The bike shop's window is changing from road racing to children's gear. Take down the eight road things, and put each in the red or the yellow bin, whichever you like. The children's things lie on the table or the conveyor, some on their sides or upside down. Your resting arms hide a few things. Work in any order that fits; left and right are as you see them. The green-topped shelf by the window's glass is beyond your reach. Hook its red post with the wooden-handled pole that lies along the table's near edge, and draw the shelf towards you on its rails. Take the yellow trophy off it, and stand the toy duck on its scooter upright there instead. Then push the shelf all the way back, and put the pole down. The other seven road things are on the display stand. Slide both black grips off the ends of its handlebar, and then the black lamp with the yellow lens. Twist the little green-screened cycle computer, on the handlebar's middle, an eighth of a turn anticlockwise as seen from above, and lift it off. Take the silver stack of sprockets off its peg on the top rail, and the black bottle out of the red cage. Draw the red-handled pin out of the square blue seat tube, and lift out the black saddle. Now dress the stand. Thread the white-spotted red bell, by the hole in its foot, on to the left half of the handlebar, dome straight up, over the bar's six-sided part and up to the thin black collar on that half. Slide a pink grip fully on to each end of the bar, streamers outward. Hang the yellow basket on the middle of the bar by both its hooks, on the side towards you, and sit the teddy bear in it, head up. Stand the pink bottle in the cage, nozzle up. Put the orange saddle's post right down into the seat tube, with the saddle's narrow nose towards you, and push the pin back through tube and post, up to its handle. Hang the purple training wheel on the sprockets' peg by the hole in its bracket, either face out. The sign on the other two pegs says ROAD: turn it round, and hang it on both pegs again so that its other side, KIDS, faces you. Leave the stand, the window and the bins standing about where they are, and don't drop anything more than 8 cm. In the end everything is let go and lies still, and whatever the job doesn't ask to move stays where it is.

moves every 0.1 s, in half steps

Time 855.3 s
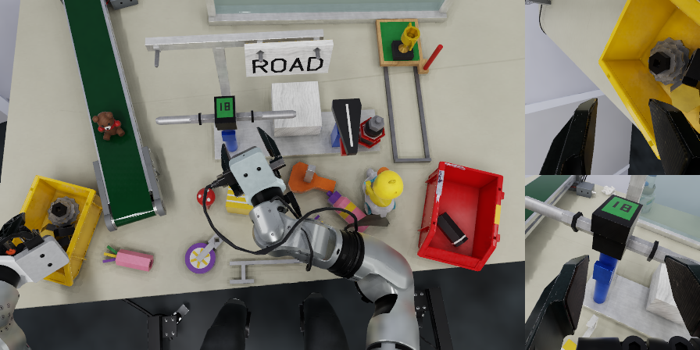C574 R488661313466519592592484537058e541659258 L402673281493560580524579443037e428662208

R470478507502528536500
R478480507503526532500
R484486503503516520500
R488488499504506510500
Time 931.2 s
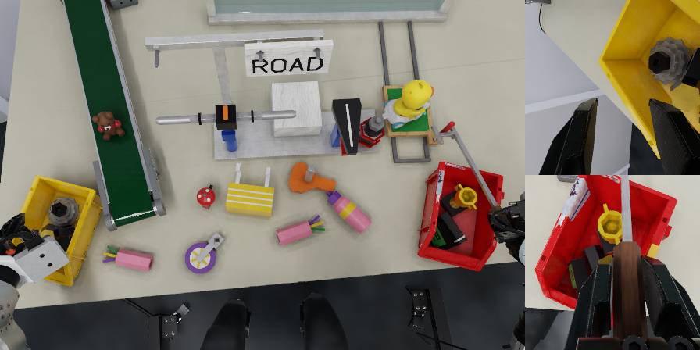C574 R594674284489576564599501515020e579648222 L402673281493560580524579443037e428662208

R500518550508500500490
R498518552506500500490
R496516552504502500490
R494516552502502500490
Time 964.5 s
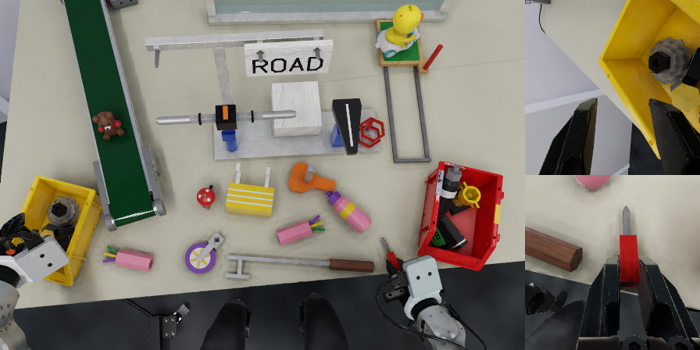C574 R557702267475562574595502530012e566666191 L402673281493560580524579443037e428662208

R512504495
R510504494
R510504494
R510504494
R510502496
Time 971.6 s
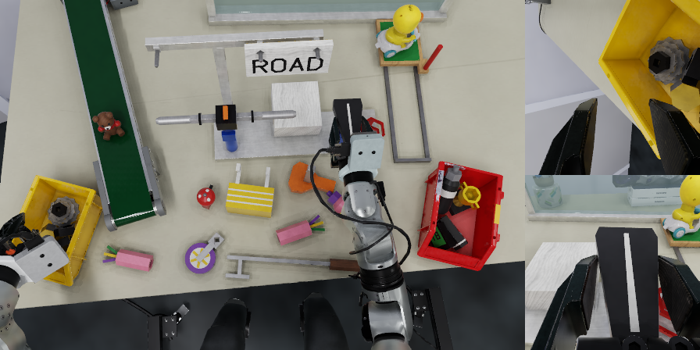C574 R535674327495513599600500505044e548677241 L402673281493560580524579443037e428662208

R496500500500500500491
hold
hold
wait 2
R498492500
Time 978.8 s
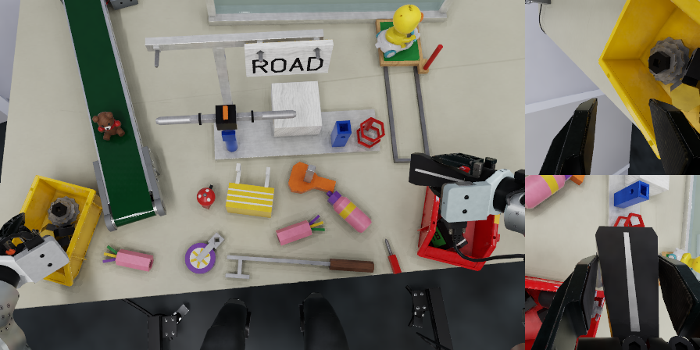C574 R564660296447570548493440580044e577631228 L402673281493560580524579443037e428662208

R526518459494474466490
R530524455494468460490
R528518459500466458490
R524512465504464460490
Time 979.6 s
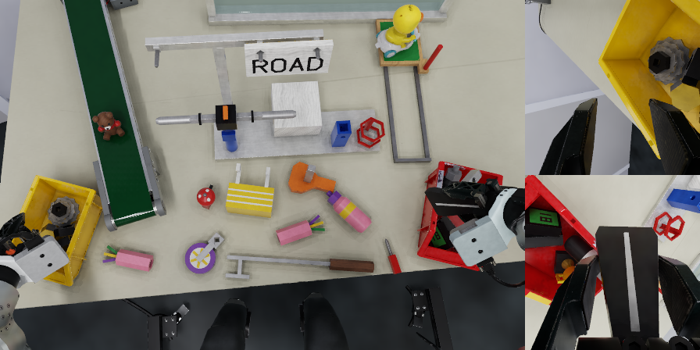C574 R572663285467589533441454566044e577629228 L402673281493560580524579443037e428662208

R544524466490482459490
R549526468486486461490
R547530470484490463490
R543530474483490467490
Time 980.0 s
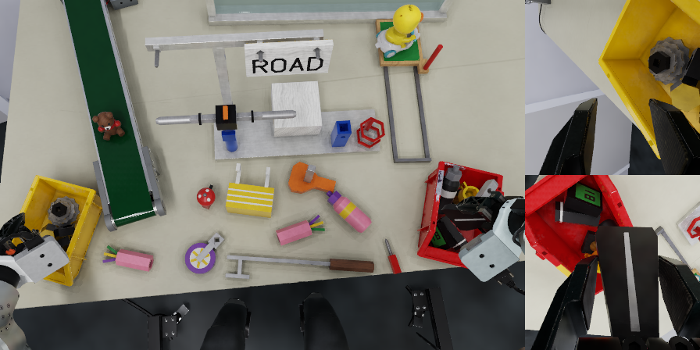C574 R579666280484596525427472562044e577629228 L402673281493560580524579443037e428662208

R529536477481488475490
R521538481481488479490
R513538485483486483490
R511540482481486485490
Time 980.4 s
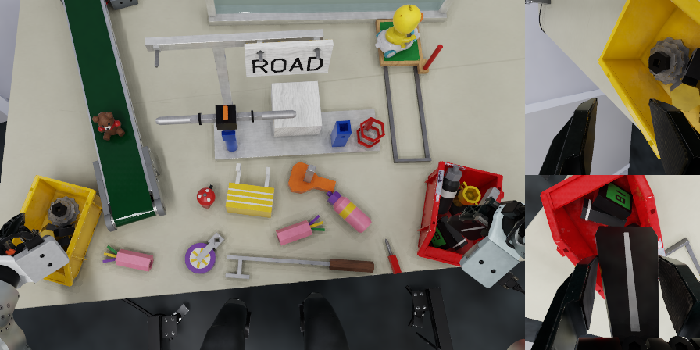C574 R582671277494599516419486558044e577630229 L402673281493560580524579443037e428662208

R505544488486490489490
R504544490490494494490e500502504
R504542494494498494490e500500500
R506538494494500496490
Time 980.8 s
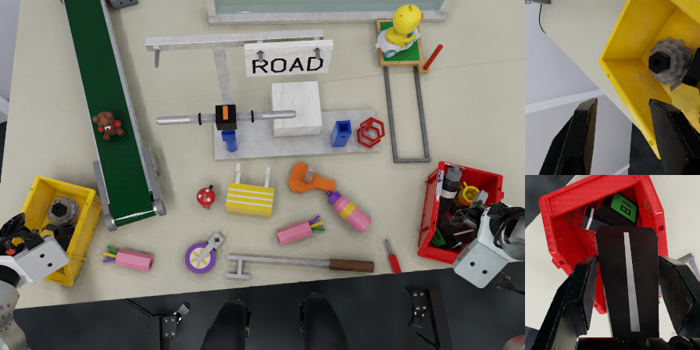C574 R582677277495599512417489554044e577631230 L402673281493560580524579443037e428662208

R510540490494502496490
R508534496
R502524500
R502514500
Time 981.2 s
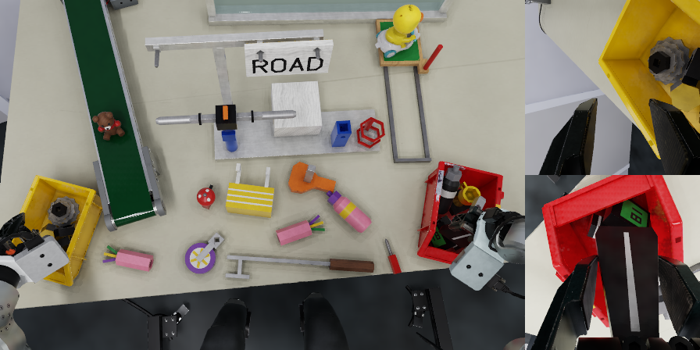C574 R583681276496599511417490555044e577632230 L402673281493560580524579443037e428662208

R502508498
R500508498
R502508496
R502508496
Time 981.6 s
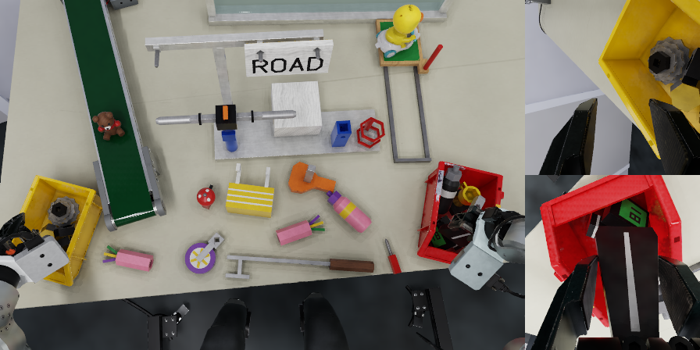C574 R582681276496599511417490555044e577633230 L402673281493560580524579443037e428662208

R502508496
R502504498
hold
hold
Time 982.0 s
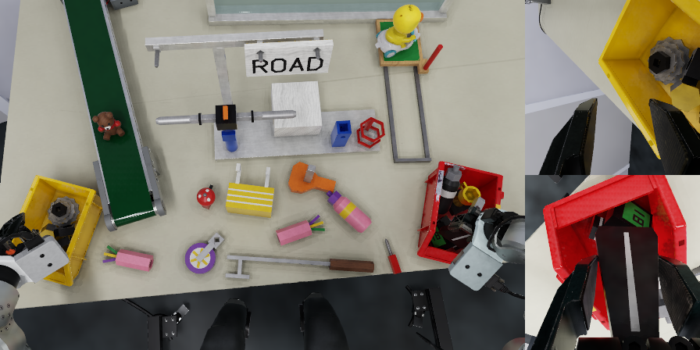C574 R583682276497599510417491555044e577633230 L402673281493560580524579443037e428662208

R500500500500500498514
R500500500500500500514
R500500500500500500510
hold
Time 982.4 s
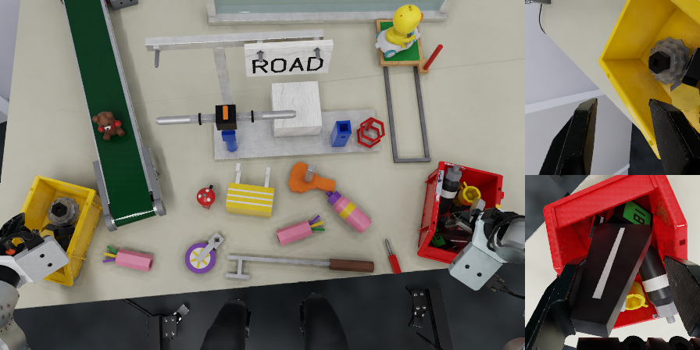C574 R583682276497599510417492555056e577633230 L402673281493560580524579443037e428662208

hold
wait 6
R500484500 L520500509506504496500
R500466500 L539500518512510493500
R498458498 L567498531523516485500
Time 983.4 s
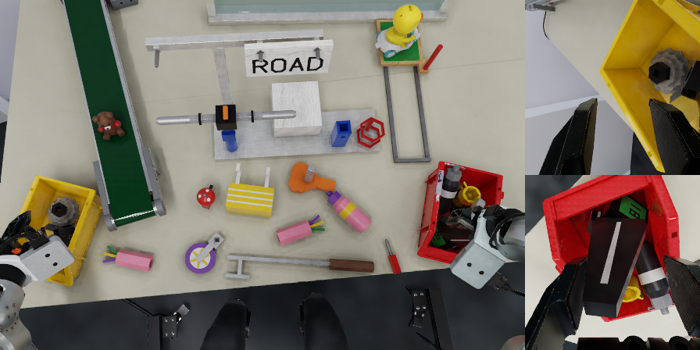C574 R582679277497599511417491555057e577632230 L406674283496557582525580446037e429664208

R502458494 L584498538527520479500
R502476494 L594496538529522475500
R502490496 L596494536529520473500
R504500494 L599494535530518467500
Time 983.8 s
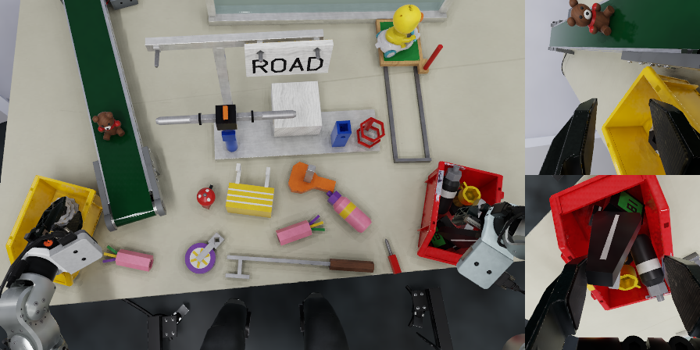C574 R583675276497599511417492555057e576631231 L420673289513541590532584457037e434671209

L601492533530516465500
L601490531528514463500
L601490527526514461500
L601488525524512457500
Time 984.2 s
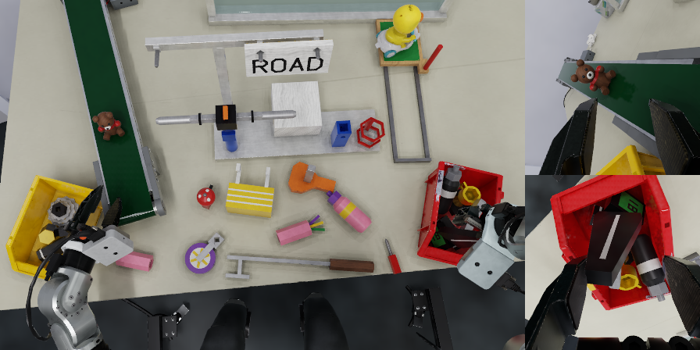C574 R583674276497599511417492555057e576631231 L436673294525521594549581468037e443679211

L605490521520510455500
L607488519518508453500
L607486517516508451500
L614486513514508449500
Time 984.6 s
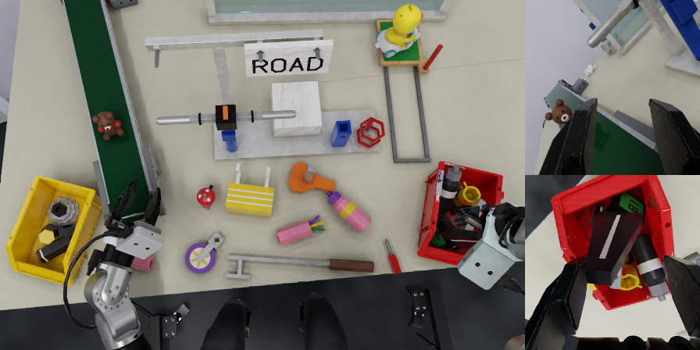C574 R583674276497599511417491555057e576630230 L452672297530503595571566475037e454684212

L620486511510508446500
L618484509506506450500
Re498490500 L582488506503506470500e534506498
L582488502501508472500
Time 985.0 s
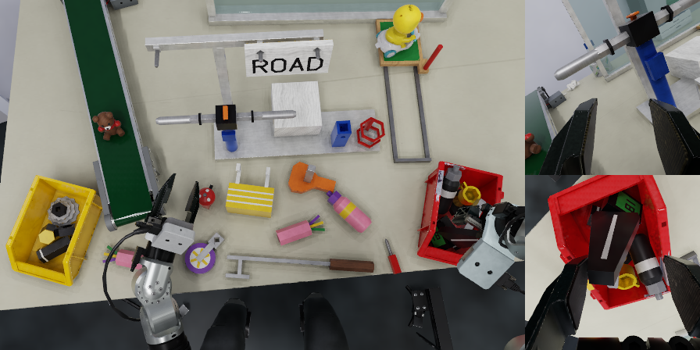C574 R582674277496599512417490555057e576630230 L466671299529492595586546477037e465687212

R504502498e498494500 L560490501501508482500e514500495
R502508494e500500500 L548488498503508484500e508500496
L554490498501506482500
R498498504e500498502 L552490496501506482500e512500497
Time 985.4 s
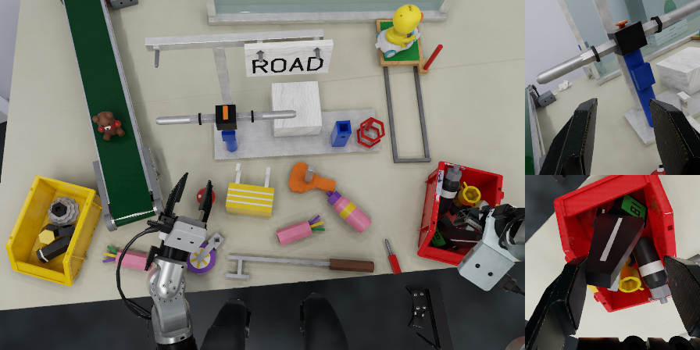C574 R583675276497599510417492555057e576629230 L472671299529490595590537477037e466687212

R498498504e500498502 L542490496501506488500e504500498
L554490496501508484500
Re500498500 L552488496501508482500e514500501
Re500498500 L542488496501508486500e502500500
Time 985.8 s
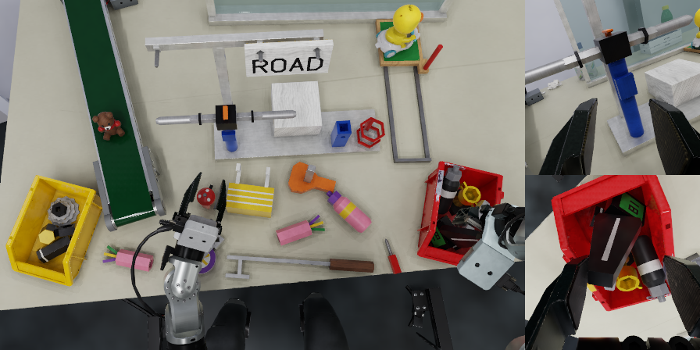C574 R583675276497599510417492555057e576629231 L477671299528489595592531477037e468687211

L546490496500508490500
Re500500500 L544490496501506488500e504500500
Re500500500 L536490496502506490500e498500500
L544490494501508488500
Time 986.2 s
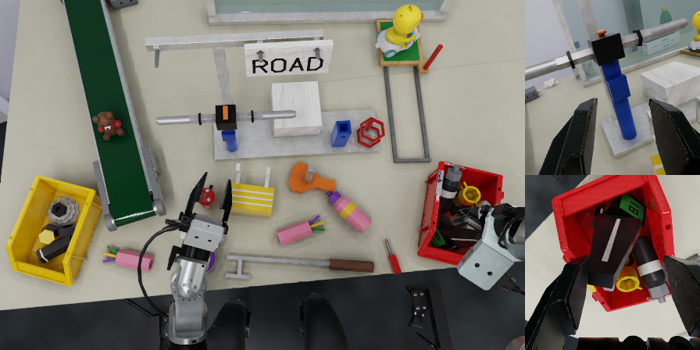C574 R583675276497599510417492555057e576629231 L480671299527489596593527476037e467687211

L542490494501508488500
L536490494500506490500
L524488495502506496500
L522488495502506496500
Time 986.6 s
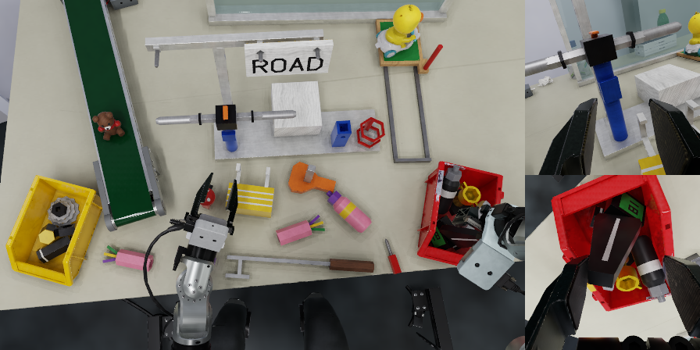C574 R583675276497599510417492555057e576629231 L482671299527490596594524476037e467687211

L522488495502506496500
L522488495504506496500
L518490497
L512494499
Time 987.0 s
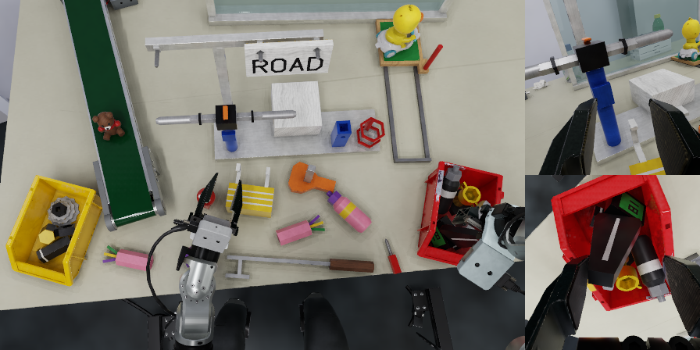C574 R583675276497599510417492555057e576629231 L484670299529488595594523474037e468687211

L506498500
hold
hold
hold
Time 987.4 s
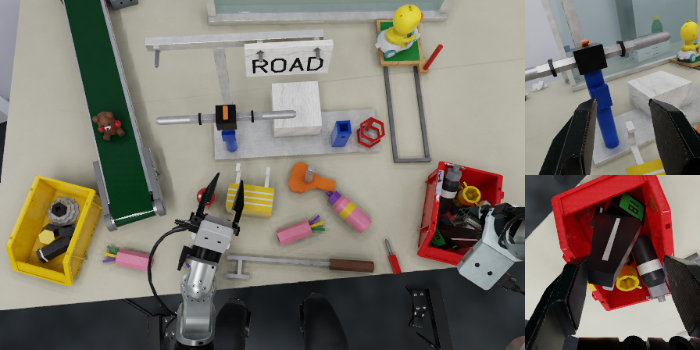C574 R583675276497599510417492555057e576629231 L485670299530488595594523474037e468687212

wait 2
L514502505501508512500
L526502509503518524500
L541508514504526538500
L549512514504528544500
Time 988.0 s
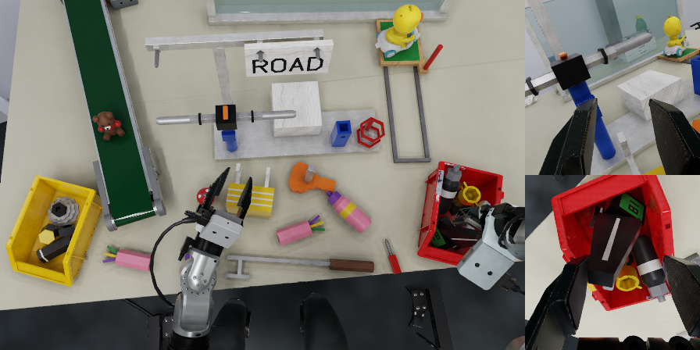C574 R583675276497599510417492555057e576629231 L490669301542490590586536464037e464687216

L551514512506526546500
L550516510506524546500
L542516508506522544500
L538514506508520542500
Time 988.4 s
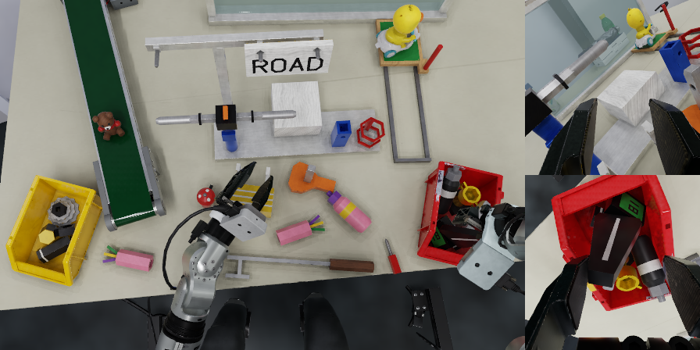C574 R583675276497599510417492555057e576629231 L499671302557499582566559454037e460685223

L530514503510520541500
L528512501512520541500
L524512501512518541500
L524508501512518541500
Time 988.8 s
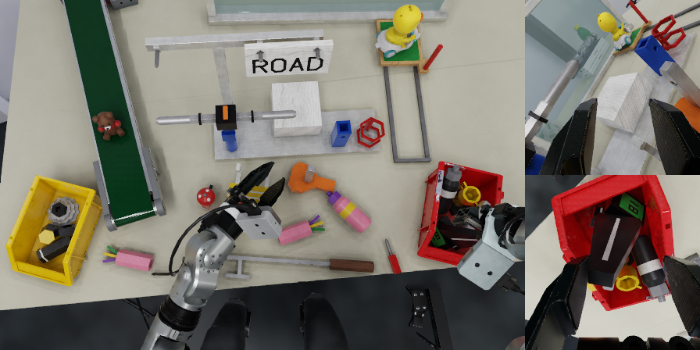C574 R583675276497599510417492555057e576629231 L506673302567509574544575451037e456683229

L518508501512518541500
L516508501512518541500
L512510501512516541500
L512510501514516541500
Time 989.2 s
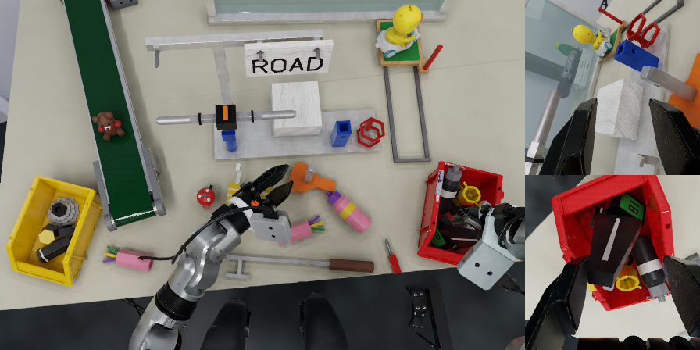C574 R583675276497599510417492555057e576629231 L510674301573520565518586453037e453679234

L508508502514516541500
L508508502514516541500
L506508504514516541500
L504508504514516541500
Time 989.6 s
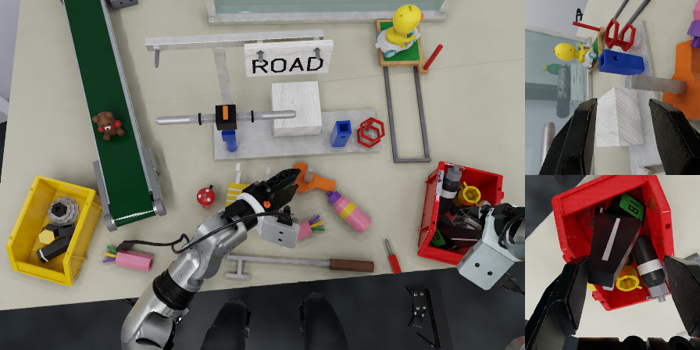C574 R583675276497599510417492555057e576629231 L514676300575533557490591460037e452675240

L502506506514514543500
L502506504516514543500
L500504506516514543500
L498506508516514545500
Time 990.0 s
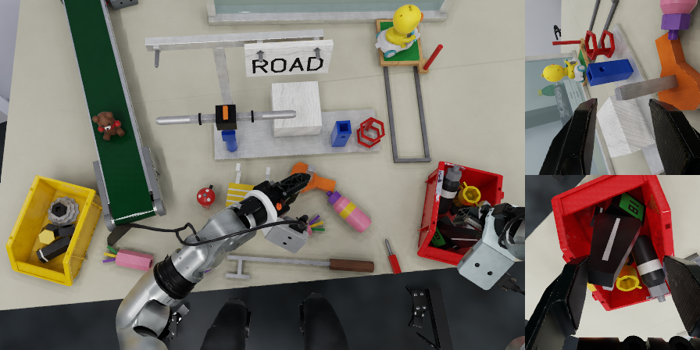C574 R583675276497599510417492555057e576629231 L517678298571548551462588471037e451671245

L498504508518514545500
L496504510518514545500
L493502512518512545500
L493500514518510543500
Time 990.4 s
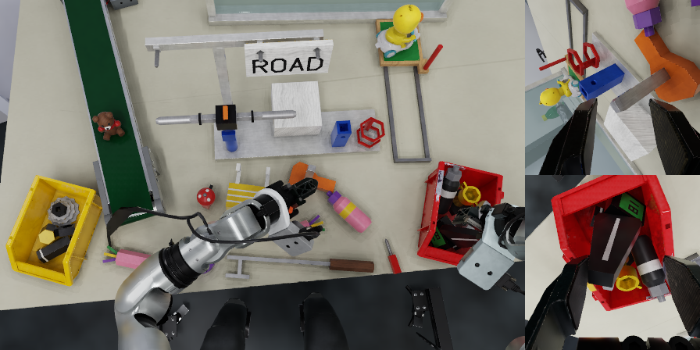C574 R583675276497599510417492555057e576629231 L518680297562562548436576486037e452665251

L493500512518510541500
L493496514520510539500
L493494516520510539500
L493492518522508537500
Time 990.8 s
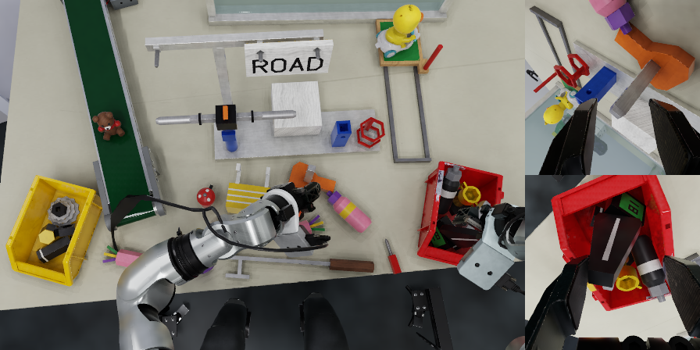C574 R583675276497599510417492555057e576629231 L519681297551571549418558501037e455660255

L493494518522508537500
L495492520522508535500
L495490524524506535500
L495490526525506533500
